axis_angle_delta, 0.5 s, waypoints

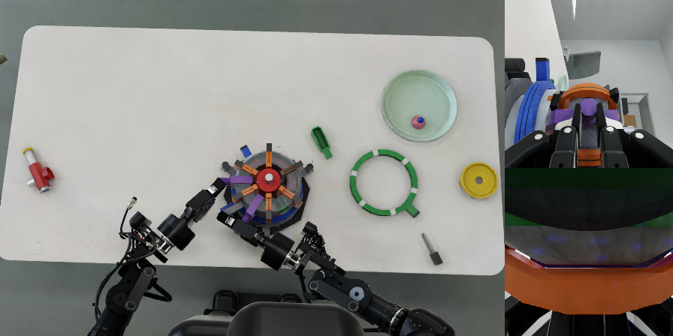R 289 100 128, 48 88 -1, 0 -1 -100, 22. L 360 116 130, 78 -62 0, 1 1 100, 17. Camera 140 29 1358, 21 1 -98, 5 -100 0

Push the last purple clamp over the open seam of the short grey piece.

right position: 0.1 0.0 -0.1; rotation: 0.98 -0.02 0.18 0.5; gripper: 3.6
left position: -0.2 -0.1 0.0; rotation: -0.19 0.08 0.98 0.3; gripper: 3.2
